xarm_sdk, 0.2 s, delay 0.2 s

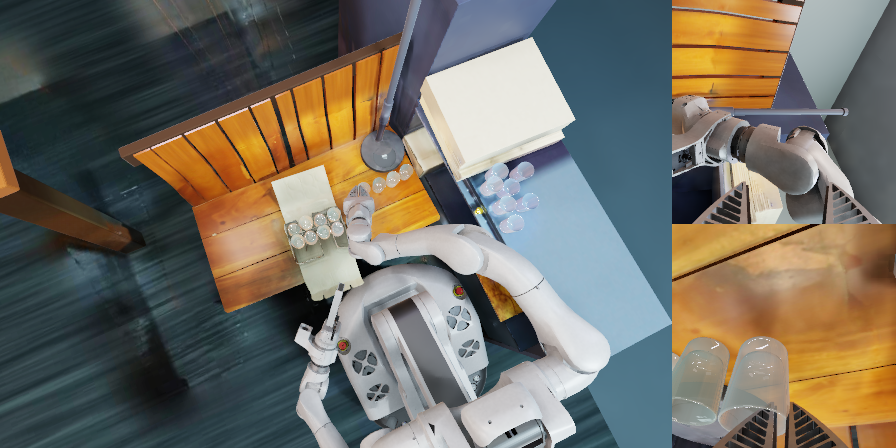R 643 -41 79, 59 -31 -75, 39 92 -7, 7. L 341 172 252, 71 -59 38, -26 28 93, 54. Camera 356 179 1468, 14 -7 -99, -41 -91 0
right.set_servo_cartesian([642.9, -41.4, 78.7, -174.4, 41.2, 160.8])
right.set_gripper_position(47)
left.set_servo_cartesian([341.0, 171.6, 251.7, 67.9, 2.4, 49.1])
left.set_gripper_position(384)

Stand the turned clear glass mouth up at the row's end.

right.set_servo_cartesian([638.5, -45.0, 67.4, -174.4, 40.7, 160.3])
right.set_gripper_position(15)
left.set_servo_cartesian([340.5, 172.4, 251.7, 67.9, 2.6, 49.3])
left.set_gripper_position(395)
